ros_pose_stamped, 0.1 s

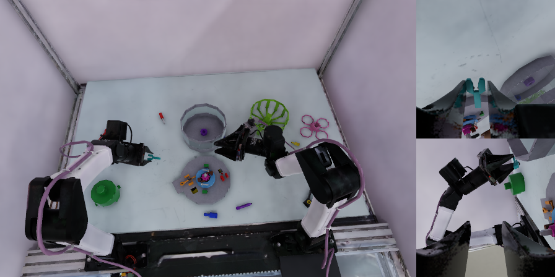R 315 -49 145, 38 92 -12, -24 -3 -97, 33. L 336 215 58, 36 -17 -92, 88 -26 39, 22. Camera -91 5 923, 49 -2 -87, -7 -100 -1
right_pose: {position: {x: 0.3152, y: -0.0495, z: 0.1446}, orientation: {x: -0.715, y: 0.223, z: -0.061, w: 0.659}}
right_gripper: {position: 0.0331}
left_pose: {position: {x: 0.3360, y: 0.2147, z: 0.0578}, orientation: {x: 0.788, y: 0.581, z: 0.097, w: 0.176}}
left_gripper: {position: 0.0217}

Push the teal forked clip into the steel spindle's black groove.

right_pose: {position: {x: 0.3141, y: -0.0485, z: 0.1465}, orientation: {x: -0.713, y: 0.220, z: -0.060, w: 0.663}}
right_gripper: {position: 0.0329}
left_pose: {position: {x: 0.3467, y: 0.1825, z: 0.0807}, orientation: {x: 0.765, y: 0.567, z: 0.151, w: 0.265}}
left_gripper: {position: 0.0089}
